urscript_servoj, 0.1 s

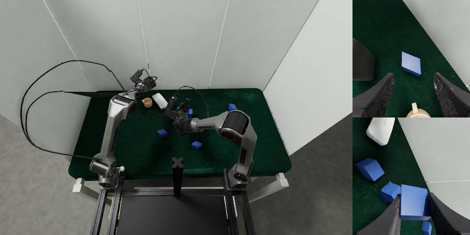R joints 61 108 -57 -82 50 55, 343 -43 163, 84 -4 -53, 48 -38 79, 37. L joints -21 140 -110 45 65 -101, 523 254 86, 31 57 -76, 88 -48 1, 59. Camera -242 -12 941, 56 0 -83, 0 -100 0
servoj([1.0672, 1.8779, -0.9916, -1.4326, 0.8800, 0.9549]) # right
rq_move(159) # right
servoj([-0.3687, 2.4399, -1.9254, 0.7819, 1.1412, -1.7613]) # left
rq_move(104) # left

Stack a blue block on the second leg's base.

servoj([1.1495, 2.0817, -1.1664, -1.3900, 1.0315, 1.5104]) # right
rq_move(188) # right
rq_move(103) # left
